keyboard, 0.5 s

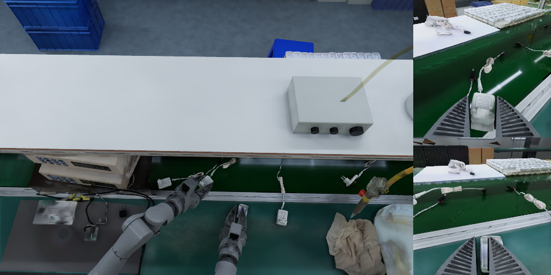R 130 1247 300, 24 47 85, 96 0 -27, 18. L -8 1198 408, 51 60 61, 77 0 -64, 42. Camera 1278, 0 89 46, 100 0 0

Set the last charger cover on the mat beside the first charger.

R> d29 r41 w46 q4 L> x42
